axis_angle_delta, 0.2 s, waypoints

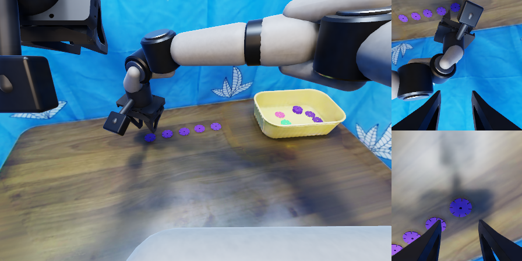R 444 189 54, 1 1 -100, 40 92 1, 41. L 321 196 325, 60 0 -80, 0 100 0, 33. Base. Camera 65 59 429, 70 -1 -72, -1 -100 0

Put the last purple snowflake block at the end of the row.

right position: -1.0 0.0 3.9; rotation: -0.42 -0.64 0.64 0.1; gripper: 4.2
left position: 0.0 0.0 0.0; rotation: 0.56 0.56 -0.61 0.1; gripper: 3.4
base: 0.0 0.0 0.0
